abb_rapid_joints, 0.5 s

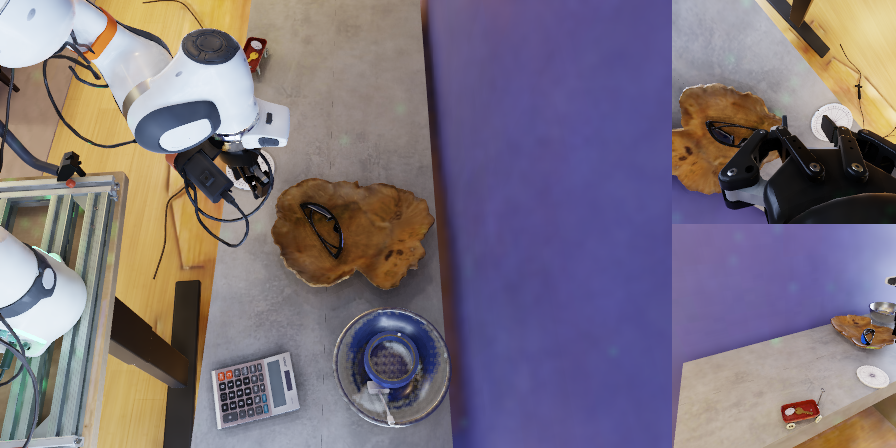R joints 24 2 3 -155 0 157 -13, 362 188 123, -1 1 -100, -63 77 2, 54. Camera 492 -321 937, 3 45 -89, 100 -7 0
MoveAbsJ [23.5,1.6,3.1,-154.6,0.2,157.0,-12.9], vmax, fine, tool0;
g_MoveTo 53.5;

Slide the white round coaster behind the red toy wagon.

MoveAbsJ [28.2,0.2,7.7,-157.9,-2.9,159.1,-2.6], vmax, fine, tool0;
g_MoveTo 60.6;
